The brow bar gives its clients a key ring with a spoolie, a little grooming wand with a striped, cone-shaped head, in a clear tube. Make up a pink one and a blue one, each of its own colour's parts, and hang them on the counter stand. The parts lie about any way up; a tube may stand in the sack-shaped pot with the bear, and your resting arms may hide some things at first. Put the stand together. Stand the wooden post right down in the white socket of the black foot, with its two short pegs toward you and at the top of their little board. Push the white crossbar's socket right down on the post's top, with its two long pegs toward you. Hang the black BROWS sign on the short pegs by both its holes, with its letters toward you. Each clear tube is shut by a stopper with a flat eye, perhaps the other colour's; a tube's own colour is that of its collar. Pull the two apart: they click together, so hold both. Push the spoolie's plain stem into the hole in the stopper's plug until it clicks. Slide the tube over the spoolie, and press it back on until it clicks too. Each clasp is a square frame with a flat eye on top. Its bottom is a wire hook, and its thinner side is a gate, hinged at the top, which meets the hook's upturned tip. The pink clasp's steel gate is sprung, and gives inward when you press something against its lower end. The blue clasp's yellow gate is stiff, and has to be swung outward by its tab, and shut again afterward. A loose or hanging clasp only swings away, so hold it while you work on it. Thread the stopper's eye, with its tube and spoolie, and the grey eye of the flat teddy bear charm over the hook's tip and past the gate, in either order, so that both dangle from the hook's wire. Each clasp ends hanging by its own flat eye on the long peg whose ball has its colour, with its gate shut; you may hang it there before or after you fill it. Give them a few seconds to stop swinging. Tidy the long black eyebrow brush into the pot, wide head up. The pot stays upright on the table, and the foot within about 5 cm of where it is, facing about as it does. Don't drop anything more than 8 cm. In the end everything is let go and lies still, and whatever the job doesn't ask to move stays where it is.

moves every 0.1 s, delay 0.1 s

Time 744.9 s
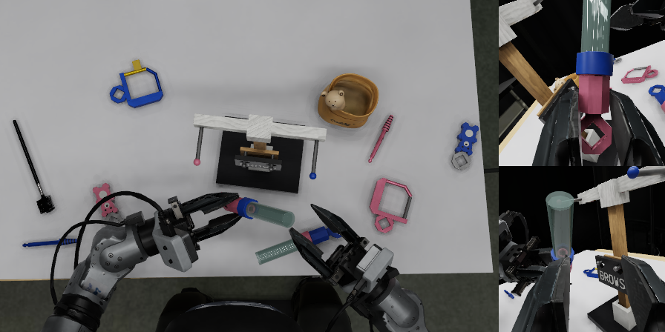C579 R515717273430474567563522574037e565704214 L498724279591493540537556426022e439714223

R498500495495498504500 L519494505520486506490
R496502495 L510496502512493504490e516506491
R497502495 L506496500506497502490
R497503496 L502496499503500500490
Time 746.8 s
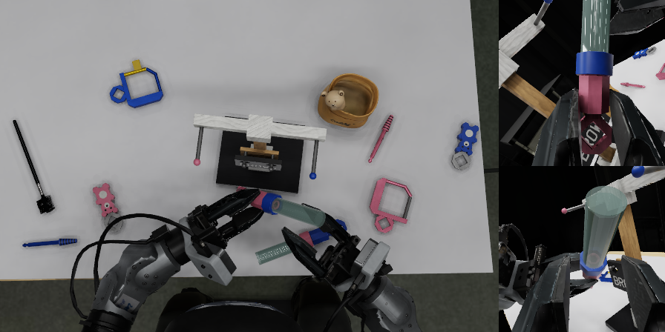C579 R511716274429472565559527576037e565705215 L503723281586490549542570441022e446718218

R496497506
R494495506501499501500
R493494507
R493494507
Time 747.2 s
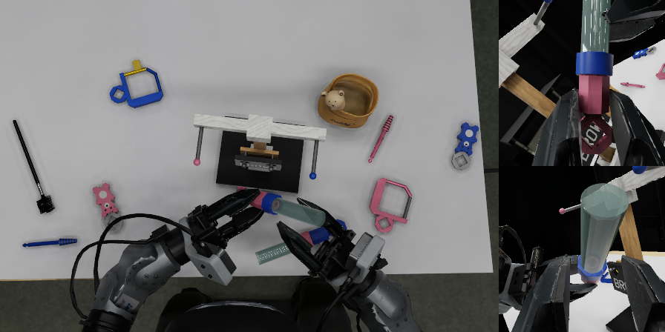C579 R510716276429472565559528576037e564706216 L503723281586490549542570441022e446718218

R495495505
R497496503
R498496502
R499496502502500501463
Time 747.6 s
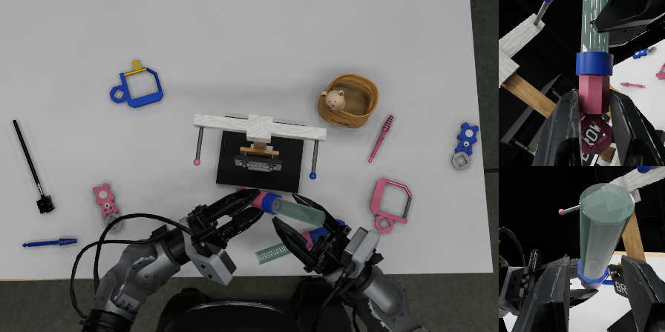C579 R509715277429472565559528576037e564706217 L503723281586490549542570441022e446718218

R499496501502500501463
R499496501502500501477
R500497501502500501480
R500497501501500500480
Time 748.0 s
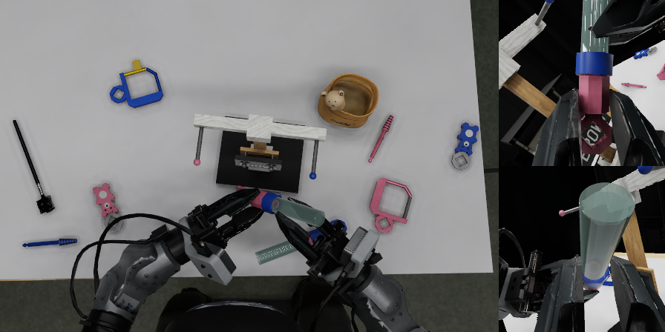C579 R508715277429472565559528576020e564706217 L503722281586489549542569442022e446718218

R500498501501500500480
R500498500
hold
hold
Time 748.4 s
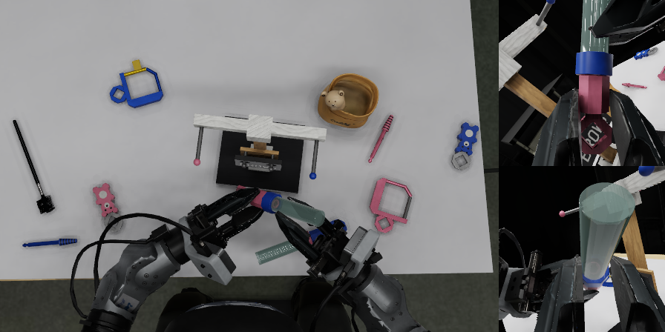C579 R508715277429472565559527576020e564706217 L503722281586489549542570442022e446718218

hold
L499501500
R501499501 L498502501499499501490
R502498501 L497503502
R503497501501501501490 L496505503499498501490
R504495500 L495506503
R505494499 L494507504
R507494498500501500490 L493508504
